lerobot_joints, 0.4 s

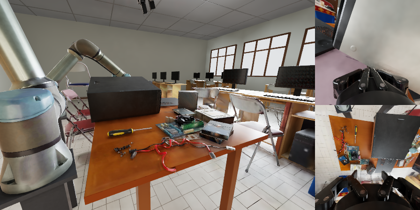R joints 81 -103 73 -81 -82 5, 456 -204 561, 37 9 -92, 18 97 17, 82. L joints 101 -48 85 -87 -144 -73, 577 331 61, -23 -86 -45, -89 0 45, 0. Camera 82 -757 271, 59 77 -24, 79 -61 0
{"right_j1.pos": 80.7, "right_j2.pos": -102.9, "right_j3.pos": 72.9, "right_j4.pos": -81.4, "right_j5.pos": -81.8, "right_j6.pos": 5.0, "right_grip.pos": 94, "left_j1.pos": 100.9, "left_j2.pos": -48.3, "left_j3.pos": 84.7, "left_j4.pos": -87.0, "left_j5.pos": -144.0, "left_j6.pos": -73.3, "left_grip.pos": 0}

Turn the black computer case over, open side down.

{"right_j1.pos": 80.7, "right_j2.pos": -102.9, "right_j3.pos": 72.9, "right_j4.pos": -81.4, "right_j5.pos": -81.8, "right_j6.pos": 5.0, "right_grip.pos": 94, "left_j1.pos": 100.2, "left_j2.pos": -48.8, "left_j3.pos": 86.0, "left_j4.pos": -88.6, "left_j5.pos": -144.5, "left_j6.pos": -74.2, "left_grip.pos": 1}
